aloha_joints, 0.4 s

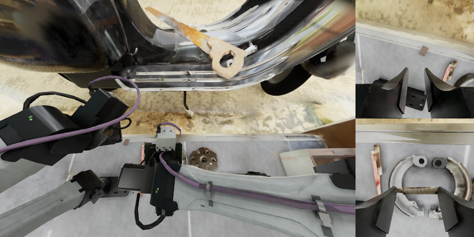R joints 84 98 63 -43 33 81, 100 44 66, 56 10 -82, 2 -99 -11, 71. L joints -37 61 49 -64 -29 -41, 177 224 134, 46 25 -85, 18 -97 -19, 28. Camera 53 -4 549, 41 -2 -91, -2 -100 2
[-0.643, 1.057, 0.849, -1.112, -0.504, -0.709, 0.32, 1.463, 1.713, 1.093, -0.754, 0.582, 1.413, 0.82]

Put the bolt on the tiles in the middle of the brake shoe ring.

[-0.632, 1.066, 0.874, -1.078, -0.466, -0.689, 0.32, 1.495, 1.775, 1.129, -0.891, 0.604, 1.484, 0.35]
